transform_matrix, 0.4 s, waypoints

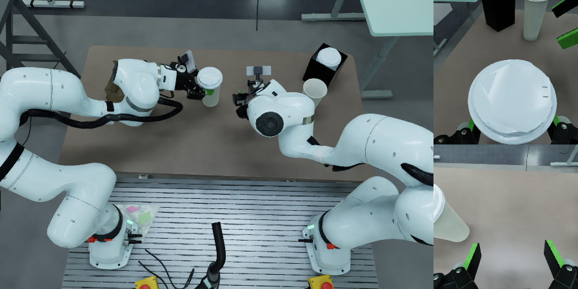R 420 -102 196, 75 5 -66, 10 -99 4, 89. L 470 56 173, 25 -83 -49, -96 -29 1, 79. Camera -249 10 1164, 43 1 -90, 3 -100 0
right matrix: 0.652 0.101 0.752 0.420 0.093 -0.994 0.053 -0.102 0.753 0.036 -0.657 0.196; gripper: 0.089
left matrix: 0.151 -0.957 0.246 0.470 -0.470 -0.288 -0.834 0.056 0.870 0.010 -0.493 0.173; gripper: 0.079

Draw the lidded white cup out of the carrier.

right matrix: 0.646 -0.070 0.760 0.415 -0.022 -0.997 -0.073 -0.164 0.763 0.031 -0.646 0.187
left matrix: 0.147 -0.958 0.245 0.493 -0.471 -0.286 -0.835 0.004 0.870 0.007 -0.493 0.148; gripper: 0.078
